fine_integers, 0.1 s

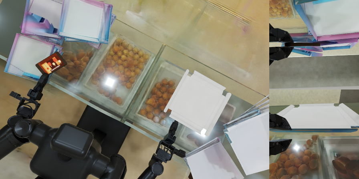R 340 -489 21, 81 -3 -58, -58 2 -81, 25. L 229 406 162, 98 9 -19, 20 -4 98, 10. Camera 363 -149 1325, 4 2 -100, 47 -88 0
34034,-48912,2097,-16302,16850,-8723,2460,22853,40646,16174,13498,13936,12129,995

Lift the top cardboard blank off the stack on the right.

34037,-48914,2108,-16295,16872,-8714,2462,21669,47907,19001,13244,15352,13309,0
